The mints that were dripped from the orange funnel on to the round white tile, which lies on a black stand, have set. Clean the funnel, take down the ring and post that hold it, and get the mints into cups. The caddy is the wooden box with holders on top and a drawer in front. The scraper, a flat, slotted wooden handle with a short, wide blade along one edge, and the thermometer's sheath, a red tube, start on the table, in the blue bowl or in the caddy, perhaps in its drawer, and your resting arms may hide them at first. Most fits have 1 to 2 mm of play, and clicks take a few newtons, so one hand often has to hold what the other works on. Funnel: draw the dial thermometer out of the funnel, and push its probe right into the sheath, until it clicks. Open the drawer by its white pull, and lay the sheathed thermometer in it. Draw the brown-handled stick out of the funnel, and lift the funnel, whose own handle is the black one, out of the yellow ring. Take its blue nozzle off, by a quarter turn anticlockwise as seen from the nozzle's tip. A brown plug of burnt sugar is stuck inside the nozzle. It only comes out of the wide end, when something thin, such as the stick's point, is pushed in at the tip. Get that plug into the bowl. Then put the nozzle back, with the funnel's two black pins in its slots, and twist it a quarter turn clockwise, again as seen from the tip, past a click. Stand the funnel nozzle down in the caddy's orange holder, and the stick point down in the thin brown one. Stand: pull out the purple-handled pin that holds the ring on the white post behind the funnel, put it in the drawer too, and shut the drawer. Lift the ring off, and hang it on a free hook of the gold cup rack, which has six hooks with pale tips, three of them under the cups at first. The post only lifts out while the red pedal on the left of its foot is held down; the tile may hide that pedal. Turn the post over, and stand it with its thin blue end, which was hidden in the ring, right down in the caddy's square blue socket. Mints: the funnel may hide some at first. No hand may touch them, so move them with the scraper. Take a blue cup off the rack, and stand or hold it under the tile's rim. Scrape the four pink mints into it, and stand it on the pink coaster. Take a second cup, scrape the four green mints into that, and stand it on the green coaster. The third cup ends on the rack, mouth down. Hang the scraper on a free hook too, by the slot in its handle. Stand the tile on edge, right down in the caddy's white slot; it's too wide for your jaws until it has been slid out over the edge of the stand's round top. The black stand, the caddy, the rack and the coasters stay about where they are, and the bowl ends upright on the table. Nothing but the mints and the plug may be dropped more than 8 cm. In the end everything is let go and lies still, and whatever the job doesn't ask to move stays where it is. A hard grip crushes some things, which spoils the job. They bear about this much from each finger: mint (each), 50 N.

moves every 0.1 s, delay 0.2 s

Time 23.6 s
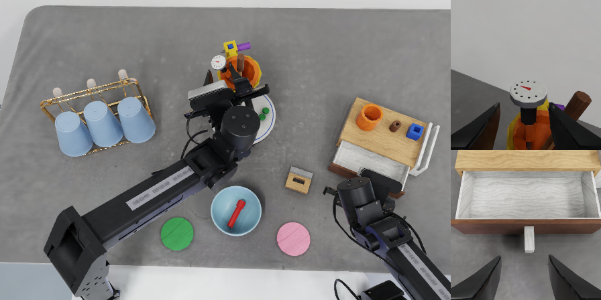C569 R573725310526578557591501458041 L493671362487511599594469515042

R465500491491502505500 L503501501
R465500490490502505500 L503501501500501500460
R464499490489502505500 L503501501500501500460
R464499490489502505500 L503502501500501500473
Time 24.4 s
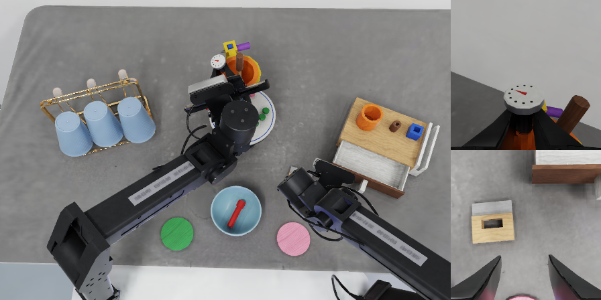C569 R546723307516590541590503457041 L493671364488511599594469514013

R484500492493501502500 L494482497
R485499493493501501500 L492476497
R474499492492500503500 L490472496
R467499490490500503500 L490472495
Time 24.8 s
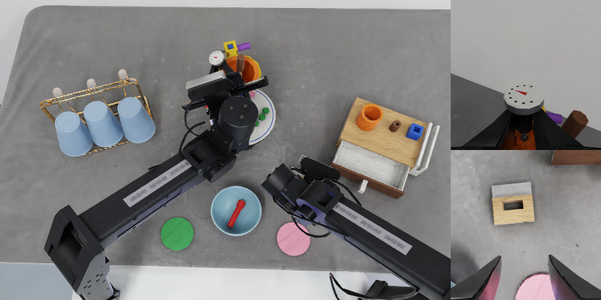C569 R537721306513593534590504457041 L492667364488511599594470515013

R472500490491501503500 L493479496
R473503490490501503500 L494483497
R470505490489501503500 L495485497
R465506490489500503500 L494484496
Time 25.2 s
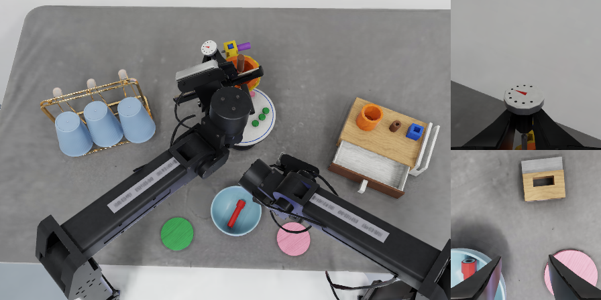C569 R525719304507596526590505457041 L489658363488511599594469515013

R479505491492500502500 L495488497
R482508492493501501500 L496493498
R480510492492501501500 L497497499
R478511493492500502500 L498497499
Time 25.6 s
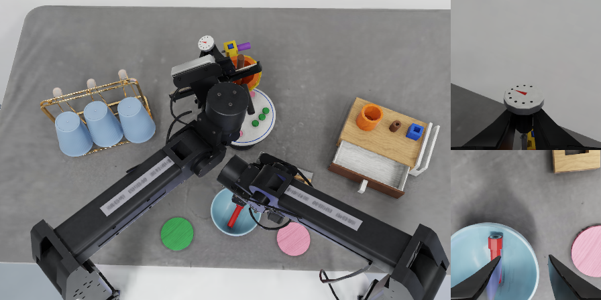C569 R514720303502599517590506456041 L488654362488511599594469514013

R482509493493500502500 L498497499
R486507494494500501500 L498497499
R489507495495500500500 L498497499
R492507495496500500500 L499498499
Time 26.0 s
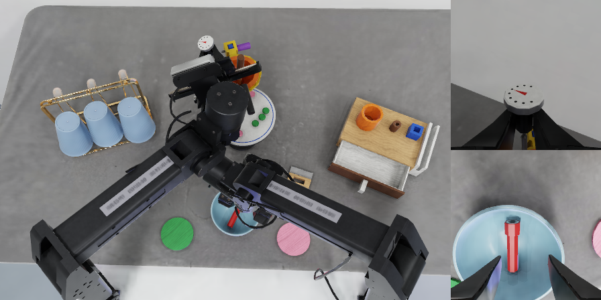C569 R505723301499599510589506456041 L488654362488511599594469514013

R494507495496500500500
R494507495496500500500
R494507495496500500500
R494507496496500499500
